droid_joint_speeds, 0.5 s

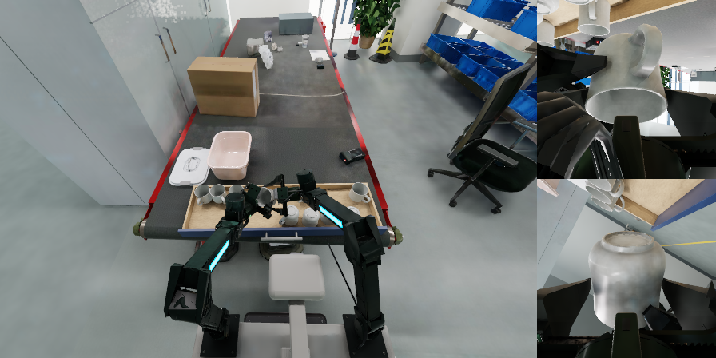R joints 21 122 91 -1 -62 -60, 440 86 228, 6 96 -26, -87 -8 -49, 86. L joints -10 88 51 13 24 9, 431 96 235, 75 -54 -38, 58 81 -2, 77. Camera -66 53 959, 64 3 -77, 1 -100 -3

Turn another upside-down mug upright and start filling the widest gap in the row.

[-0.20, -0.12, 0.06, -0.63, -0.09, -0.48, 0.00, -0.01, 0.07, 0.11, -0.12, -0.10, -0.06, 0.58]
